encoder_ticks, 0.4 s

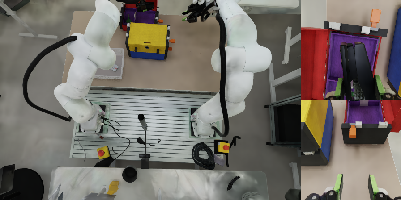R joints 21 15 -20 -108 60 112 -111, 621 -213 169, 6 77 -64, 100 -8 -1, 40. L joints -45 38 32 -60 -26 98 67, 657 48 203, 1 -14 -99, -99 -13 1, 46. Camera -173 -29 1164, 22 1 -98, 4 -100 0
2286,2215,1817,818,2735,3324,784,40,1533,2484,2412,1363,1749,3162,2816,46

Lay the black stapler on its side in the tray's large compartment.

2286,2215,1817,818,2735,3324,784,39,1592,2542,2353,1381,1753,3199,2938,5
